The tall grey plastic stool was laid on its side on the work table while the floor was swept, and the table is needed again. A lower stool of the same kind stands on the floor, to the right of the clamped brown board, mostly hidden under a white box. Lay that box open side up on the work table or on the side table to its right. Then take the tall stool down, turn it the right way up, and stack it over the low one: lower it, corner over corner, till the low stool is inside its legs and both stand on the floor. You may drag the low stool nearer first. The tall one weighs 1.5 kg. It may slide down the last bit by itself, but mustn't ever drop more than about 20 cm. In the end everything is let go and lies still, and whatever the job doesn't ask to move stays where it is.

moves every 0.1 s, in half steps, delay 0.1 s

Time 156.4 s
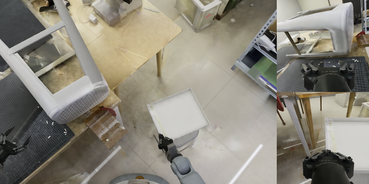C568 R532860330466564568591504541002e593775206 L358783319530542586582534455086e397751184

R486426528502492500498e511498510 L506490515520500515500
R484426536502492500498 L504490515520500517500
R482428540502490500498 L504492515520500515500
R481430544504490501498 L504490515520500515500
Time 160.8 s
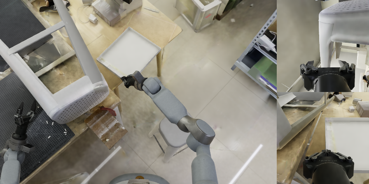C568 R473826407437564545561504579002e568753302 L368765349532455584525589538086e375748221

R499494504
R499494504e501490508
R499494504e501490508
R503496505
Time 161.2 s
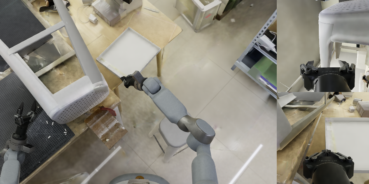C568 R473825408437563545561504579002e568752302 L368765349532455584525589538086e375748221

R504498503
R500500502
hold
hold
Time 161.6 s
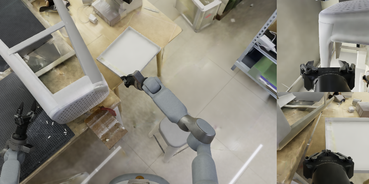C568 R474825408437563545561504579002e568752302 L368765349532455584525589538086e375748221

hold
hold
R500526500498498498498 L517490511504506501500
R500552500 L533480521508512503500
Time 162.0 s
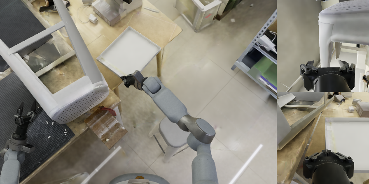C568 R473826408437563545560504580002e566752303 L369764350533455583525589538086e375748222

R504568499 L540472527508512501500
R507572497 L538474526506512501500
R507558495 L544476527506514501500
R505540495 L542474529508512501500
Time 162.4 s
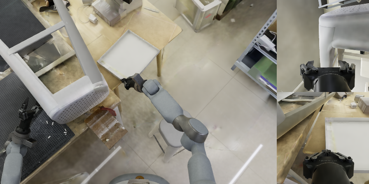C568 R473837409437564545560503580002e560753303 L378759355541451577528587541086e375749228

R503530494 L540474527508512503500e496498540
R505534493 L541476525508514501500e496496540
R510534489494500497534 L522486516504508503500
R500500500500500500534 L500500500500500500500
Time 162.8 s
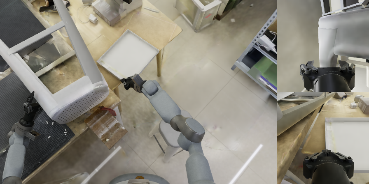C568 R472838409436562545560504580008e558752303 L385754360548447570530585543086e375750234

R500500500500500500527 L500500500500500500500
R500498500500500502509 L504496503
R505510495 L504496503
R503510494
